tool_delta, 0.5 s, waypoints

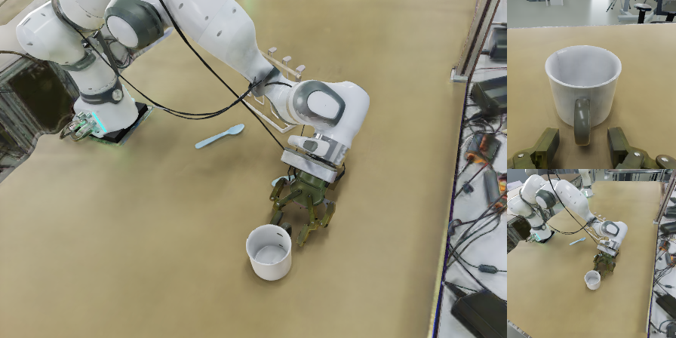R -13 725 426, -50 57 -65, -81 -5 58, 54. Camera 750, -9 75 65, 99 12 0

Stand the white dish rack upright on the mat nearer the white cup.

R508487499505504502501
